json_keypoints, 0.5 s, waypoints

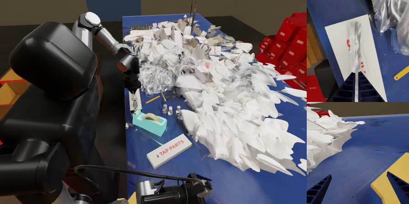R 535 -222 109, 95 15 -27, 15 -99 0, 103. L 193 458 48, 3 18 -98, 99 -15 0, 7. Camera 281 -384 778, 5 71 -70, 100 -6 1
{"right": {"points": [420.9, -239.6, 141.5, 525.3, -160.8, 108.5, 544.5, -282.7, 108.6]}, "left": {"points": [189.6, 437.3, 165.6, 206.6, 456.4, 47.6, 179.4, 460.5, 47.5]}}

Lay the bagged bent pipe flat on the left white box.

{"left": {"points": [189.8, 437.4, 165.2, 220.7, 454.5, 47.2, 165.5, 462.7, 47.1]}}
